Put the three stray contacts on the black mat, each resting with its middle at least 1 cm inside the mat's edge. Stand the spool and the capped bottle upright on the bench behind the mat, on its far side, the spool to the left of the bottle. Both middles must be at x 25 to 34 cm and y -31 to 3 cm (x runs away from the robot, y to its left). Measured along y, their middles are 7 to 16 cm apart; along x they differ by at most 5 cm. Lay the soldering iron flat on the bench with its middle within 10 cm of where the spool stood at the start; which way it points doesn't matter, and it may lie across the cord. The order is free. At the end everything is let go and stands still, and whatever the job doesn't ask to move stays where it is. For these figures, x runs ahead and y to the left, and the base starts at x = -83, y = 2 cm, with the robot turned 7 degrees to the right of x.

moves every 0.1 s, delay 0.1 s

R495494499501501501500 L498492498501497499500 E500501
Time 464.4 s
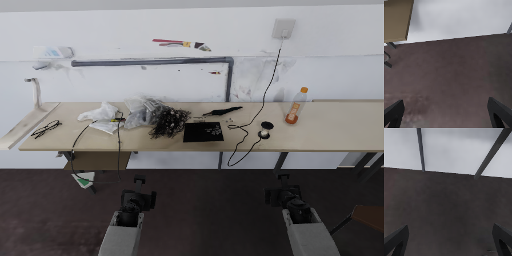C541 R590684365510561578599485500089e579655214 L443690362493564577599513498089e453655212 E500540

R489487498501502503500 L496484496502494497500
R477476495502504506500 L495472494504490495500
R468469494503505508500 L496467491505487494500
R460464492504505510500 L497464489505487494500
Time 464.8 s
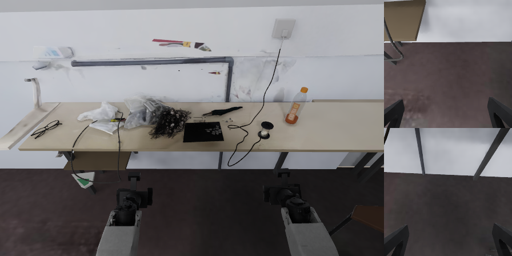C541 R584676364511559580599490494089e572655213 L438680360485561578599508513089e460655211 E500540

R458462491505506511500 L498464489504488493500
R459461490497501507500 L495461489499494495500
R459467486488495502500e585497519 L492457488494499496500e462500502
R478472498493496500500e605497524 L493471495497501499500e448500500
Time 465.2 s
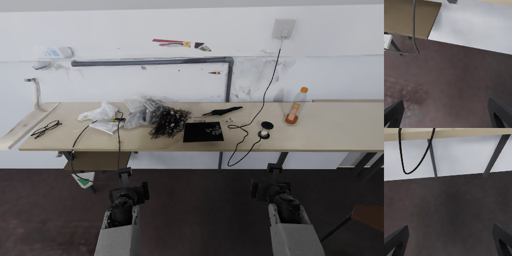C541 R565664359504563578600502493089e564655212 L438667355483564575597499524089e465655210 E500540

R483466496490495497500e652483549 L486463493492506501500e349479505
R472460489483492496500e661469571 L484455488487510501500e309453519
R453452483481486498500e649452576 L484443484481514500500e292421528
R458458481480487497500e624445567 L485449483482513501500e305407526
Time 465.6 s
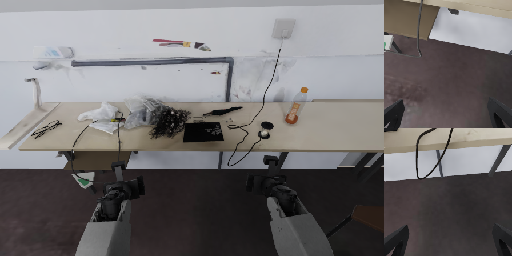C541 R562656362503564577600503494089e582652219 L436660356485565575598498521089e445652211 E500540

R471469479479490494500e600441556 L485456482482511502500e318397523
R469470476480487494500e591436552 L482452476477514502500e324387527
R479481479482489494500e567442539 L482467474477513502500e339386523
R487489484486493494500e543450527 L482480474478511503500e353386520
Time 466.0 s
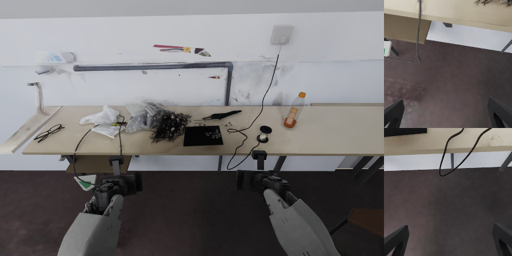C541 R551655357497572569600504501089e597650226 L434656354490567573599497516089e426649211 E500540

R498492492490498494500e520459515 L482492475480509503500e367388518
R491478498495495499500 L477484471476511503500e374384521
R487477498496496501500 L475492473478509503500e389388519
R491481501497498499500 L475499476481507504500e403394517
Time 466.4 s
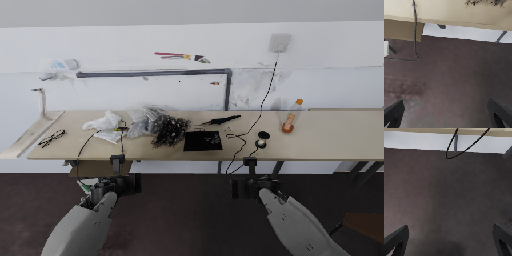C541 R548661351494581558600501509089e609643231 L439654352497574567600498507089e408636215 E500540

R501485504497502497500 L476507479485505504500e418401515
R486476499496496501500 L472494477482507503500e423398517
R483476498497496502500 L473496480485505503500e437407516
R492478502496500498500 L475497486489503503500e450417514
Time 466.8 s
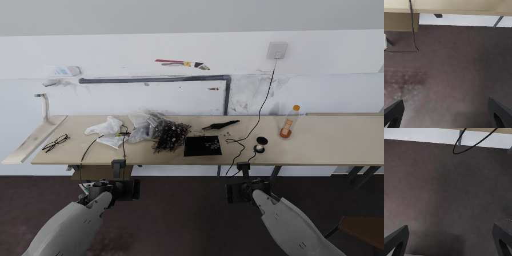C542 R543671348495584554600500509089e605646230 L435664348502581559600498500089e388629219 E500540

R492473502497498500500 L473483487488505503500e455417516
R489479499496498500500 L479485491491504502500e469430513
R490482502497499499500 L485485498496502502500e482444510
R497487503497502497500 L490488503
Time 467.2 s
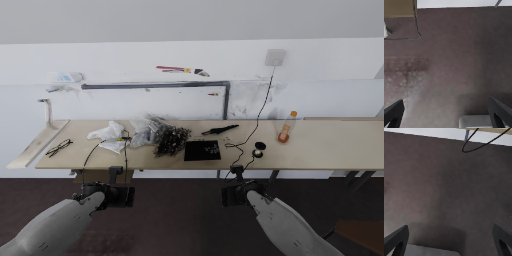C541 R543671353494587549599500512089e609640239 L431666349501587549600501496089e380609227 E500540

R485478499496497501500 L495476496495504500500
R484478498496496501500 L498479494495504499500
R491480503496499499500 L496485499e492455509
R497480505496501498500 L494483500498501501500e490451512
